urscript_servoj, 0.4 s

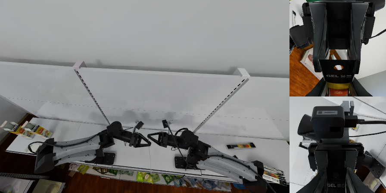R joints 67 33 27 4 -14 65, 77 -30 295, 17 98 -4, 41 -10 -91, 24. L joints -63 55 28 25 41 -65, 43 -21 279, -25 -97 -2, -40 8 91, 24. Camera -121 -12 882, 62 3 -78, 5 -100 0
servoj([1.1656, 0.5843, 0.4733, 0.0747, -0.2380, 1.1323]) # right
rq_move(193) # right
servoj([-1.1000, 0.9529, 0.4899, 0.4404, 0.7155, -1.1350]) # left
rq_move(194) # left

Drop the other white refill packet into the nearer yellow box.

servoj([1.1656, 0.5842, 0.4732, 0.0751, -0.2379, 1.1345]) # right
rq_move(159) # right
servoj([-1.1000, 0.9544, 0.4863, 0.4464, 0.7156, -1.1350]) # left
rq_move(210) # left
